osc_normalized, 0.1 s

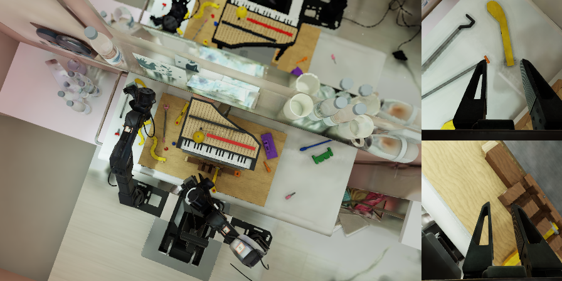R 224 65 145, 48 45 -75, 82 -54 20, 20. L 475 435 117, 46 43 -78, 72 -69 4, 32. Camera 329 46 1296, 6 2 -100, 36 -93 0

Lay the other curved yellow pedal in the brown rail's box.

[-0.004, 0.007, 0.011, -0.007, -0.035, 0.046, 0.62, 0.028, 0.019, -0.044, 0.018, -0.003, 0.057, 0.39]
